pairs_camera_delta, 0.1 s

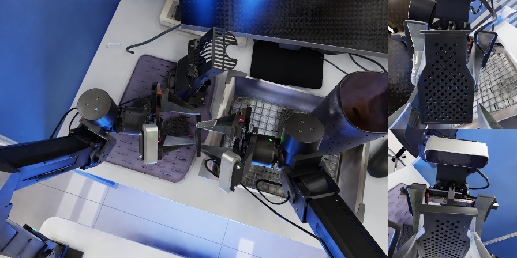R 21 16 595, -95 -20 23, 3 -82 -57, 51. L -4 -4 621, 99 11 -5, -7 89 46, 67. Camera 771, -1 -30 -96

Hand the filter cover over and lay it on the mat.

R: rotation rx=+0.1 ry=+0.0 rz=+0.0 grip=-15 | L: position x=+7 y=+0 z=+1 rotation rx=-0.4 ry=-0.6 rz=-0.3 grip=+1
